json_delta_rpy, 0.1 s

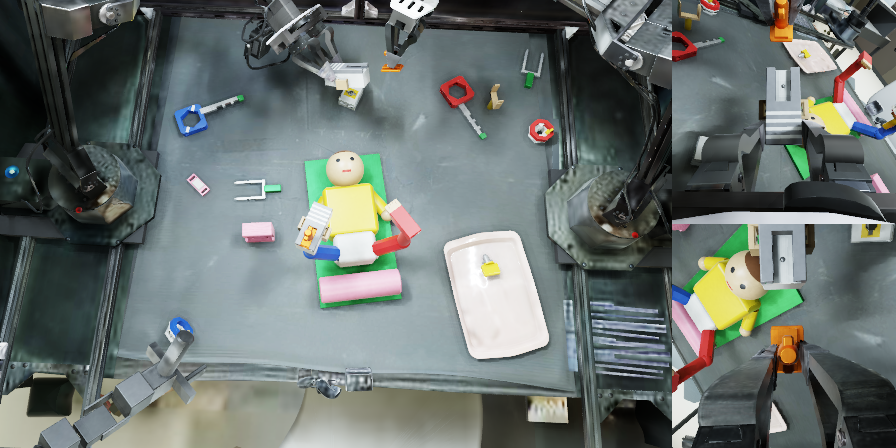R 200 -54 201, -42 28 -86, 80 -35 -50, 12. L 206 44 146, -60 -63 -49, -79 35 51, 31. Camera -292 25 909, 28 0 -96, 5 -100 1

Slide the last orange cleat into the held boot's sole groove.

{"right": {"position": {"x": 0.4, "y": 2.4, "z": 0.8}, "rotation": {"roll": -0.2, "pitch": 0.3, "yaw": -0.6}, "grip": 0.00}, "left": {"grip": 0.00}}
